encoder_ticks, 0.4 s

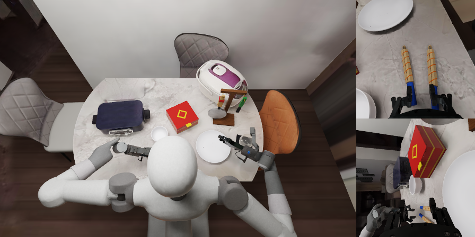R joints -54 48 42 -119 124 53 8, 317 -257 174, 58 76 -28, 0 -35 -94, 43. L joints -39 80 72 -121 -31 -5 -43, 244 115 66, 0 -80 -60, -98 12 -15, 31. Camera -95 -10 1202, 47 1 -88, 0 -100 -1
1428,2591,2528,696,3459,2656,2142,43,1603,2963,2869,673,1701,1994,1556,31

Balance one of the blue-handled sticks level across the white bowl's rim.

1428,2591,2528,696,3459,2656,2142,42,1594,2969,2868,741,1629,1973,1422,32
